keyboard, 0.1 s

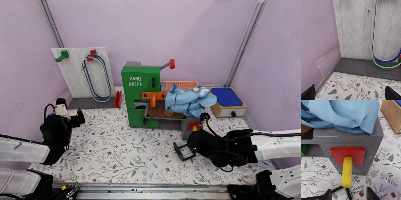R 202 519 377, -5 55 83, 100 6 2, 45. L -399 486 502, -27 5 96, 96 6 27, 94. Camera 647, -1 64 77, 100 1 0

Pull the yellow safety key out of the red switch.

R> f3 w5 e1 l1 x1
